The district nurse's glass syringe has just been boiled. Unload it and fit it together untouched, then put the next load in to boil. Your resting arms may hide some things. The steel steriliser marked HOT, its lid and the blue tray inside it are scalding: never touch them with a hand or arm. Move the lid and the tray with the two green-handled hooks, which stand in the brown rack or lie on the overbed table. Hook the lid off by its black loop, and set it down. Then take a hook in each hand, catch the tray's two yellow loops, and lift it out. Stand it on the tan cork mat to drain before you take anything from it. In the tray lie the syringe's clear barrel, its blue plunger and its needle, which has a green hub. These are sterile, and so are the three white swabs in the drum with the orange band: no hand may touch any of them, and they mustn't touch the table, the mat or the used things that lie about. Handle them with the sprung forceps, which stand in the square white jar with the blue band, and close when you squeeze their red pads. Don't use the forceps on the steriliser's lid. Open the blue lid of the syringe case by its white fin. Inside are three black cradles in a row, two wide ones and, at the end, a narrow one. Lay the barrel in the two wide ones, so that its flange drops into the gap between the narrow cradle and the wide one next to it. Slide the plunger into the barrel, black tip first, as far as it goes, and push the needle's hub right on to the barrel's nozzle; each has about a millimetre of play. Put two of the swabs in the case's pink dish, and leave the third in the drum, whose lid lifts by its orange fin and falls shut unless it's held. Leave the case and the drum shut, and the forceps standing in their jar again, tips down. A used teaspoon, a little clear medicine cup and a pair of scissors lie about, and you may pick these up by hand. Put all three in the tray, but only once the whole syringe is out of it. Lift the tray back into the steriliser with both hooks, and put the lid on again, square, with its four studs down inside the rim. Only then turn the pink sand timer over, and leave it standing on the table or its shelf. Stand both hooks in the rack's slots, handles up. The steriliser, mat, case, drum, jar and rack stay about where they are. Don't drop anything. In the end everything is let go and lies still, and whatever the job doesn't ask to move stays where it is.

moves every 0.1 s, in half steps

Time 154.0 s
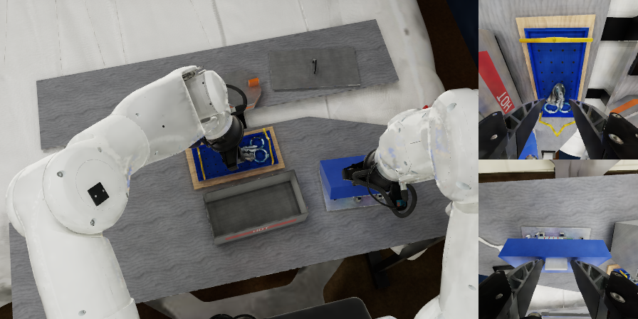C569 R569736331498599515401500487047e561600292 L504743350531595507478500598042e452636291

R503530464 L500440502e505454487
R505538466 L500432500e506450483
R503534466 L497442505
R503526474 L480450506503496496500
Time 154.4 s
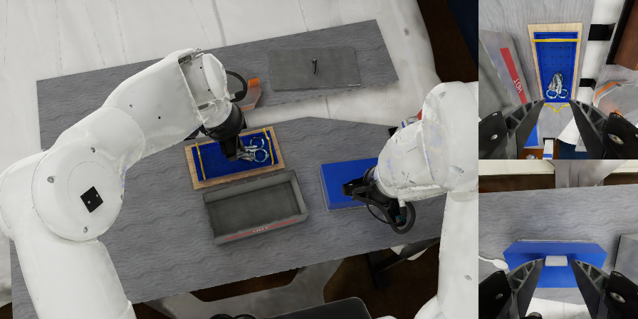C569 R569742326498599515401500487047e561603295 L503731351531595507478500597042e452629288

R501522484 L464446505504490491500
R501516486 L468454508504492493500
R500508490e511502504 L459468510506490491500
R500500500500500500500 L500500500500500500500
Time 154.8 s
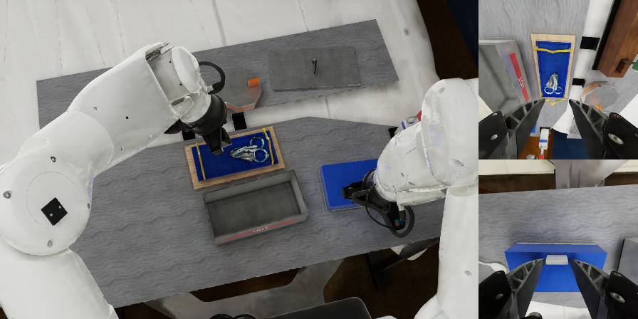C569 R570744325498599515401500487047e562604296 L497724352535593512472499596042e446625283

R500500500 L500500500500500500500
L509498496
L491494502
L500498500
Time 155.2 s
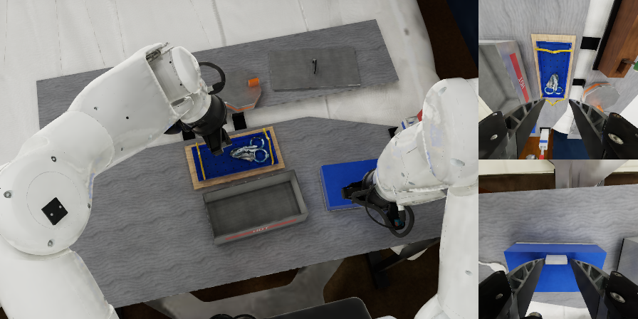C569 R569744325498599515401500487047e562604296 L497724352536593511473499596042e445625283

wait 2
R500486500500490500500 L472486506504494493500
R500474500502480500500 L446472513507486487500
R502466500504478501500 L431468518507482485500
R502478498502486500500 L460480508504490489500
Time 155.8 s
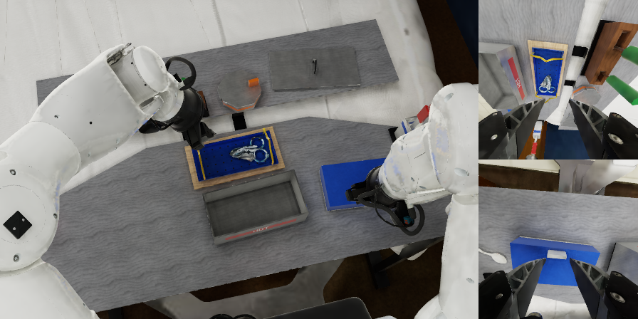C569 R569740325495599516403499475047e562601293 L488720354542589518465497594042e437625278

R506480501502486500500 L457482510504490489500
R508478500502480500500 L449476512507488485500
R510474502504476501500 L431472518508484483500
R506482501502486500500 L459484510504490491500
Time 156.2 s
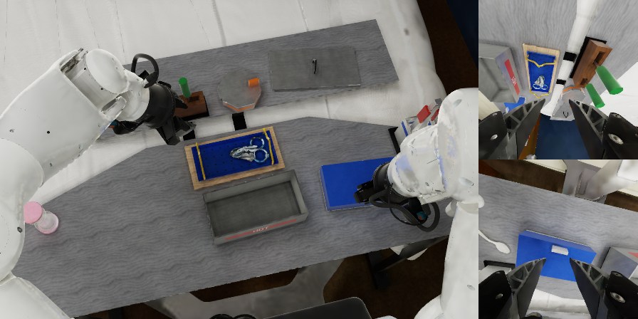C569 R571736325492598516408499462047e562599290 L478715357549583526457497590042e429626273

R520488504502486500496 L458488516504488491500
R531488506502480500500 L446486524507486485500
R541486510502478500500 L429488528508482483500
R543490511502478500500e534500505 L432496531506484483500
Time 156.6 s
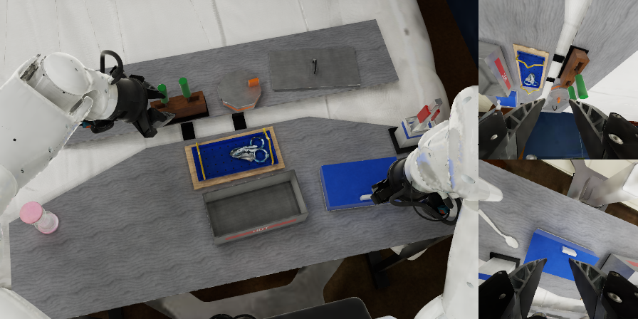C569 R577733326489598515415499448044e564598290 L467712362554576535448498585042e424629269

R549494512504478501500e539504510 L435500536506484483500
R549496512504478503500 L435506538508482483500
R531500506502488502500 L461504522504490491500
R541500509502484502493 L487504505
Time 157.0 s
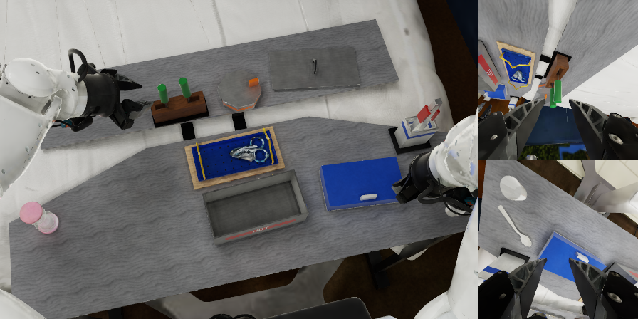C569 R585733328486598515423499436043e570599292 L457713367557570543441500580042e421635269

R557498512502470502493
R549498510502482500500
R547500510502482500500
R559498512504470503500
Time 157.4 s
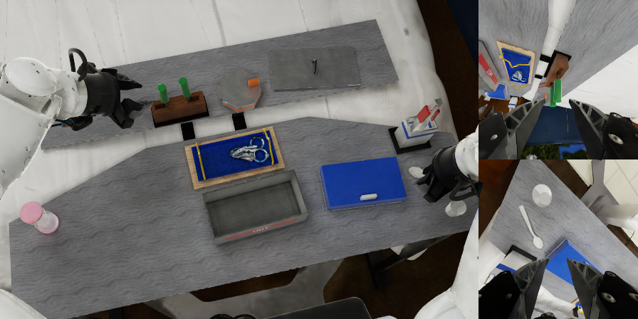C569 R593732330482597514434499425038e575602295 L457712367557570542441500581042e421635269

R549498510502482500500
R547500508502482500493
R553498511502472502493e545518509
R549500508502482502500e540514506
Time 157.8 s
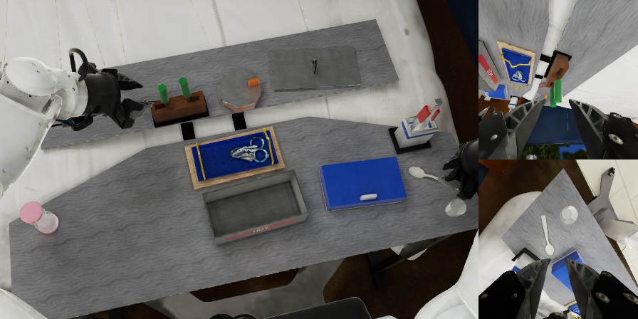C569 R605731332479597512451500413032e582606297 L457713367557570542441500581042e421635269

R537506510502482502500
R535512507502476502500
R533512509502480500500
R518518504500492500500
